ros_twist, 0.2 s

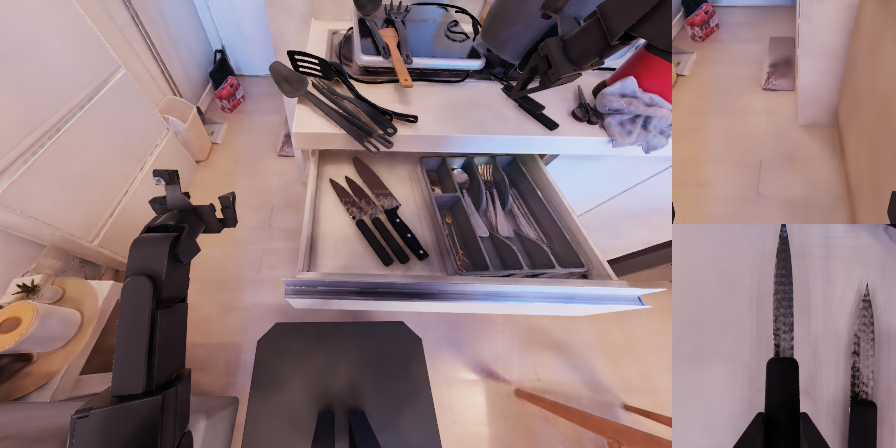R 666 -361 46, 41 15 -90, 36 -93 1, 16. L 513 300 -104, 93 2 -37, 1 -100 -1, 99. Base. Camera 217 25 282, 50 -2 -86, -1 -100 1

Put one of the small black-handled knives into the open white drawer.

right_twist: {linear: {x: -0.075, y: 0.035, z: 0.021}, angular: {x: 0.05, y: -0.01, z: 0.00}}
right_gripper: {position: 0.000}
left_twist: {linear: {x: 0.000, y: 0.000, z: 0.000}, angular: {x: 0.00, y: 0.00, z: 0.00}}
left_gripper: {position: 0.099}
cmd_vel: {linear: {x: 0.000, y: 0.000}, angular: {z: 0.00}}
